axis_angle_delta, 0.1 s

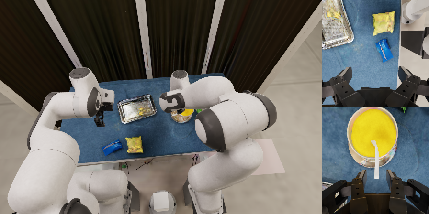R 437 -147 131, 0 0 -100, -90 -43 0, 37. L 328 248 305, 0 3 -100, -100 3 0, 85. Camera -133 -20 1099, 53 -3 -85, -9 -100 -3

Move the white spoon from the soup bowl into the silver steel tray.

right position: 0.2 0.3 -0.5; rotation: -0.08 0.50 0.86 0.7; gripper: 3.8
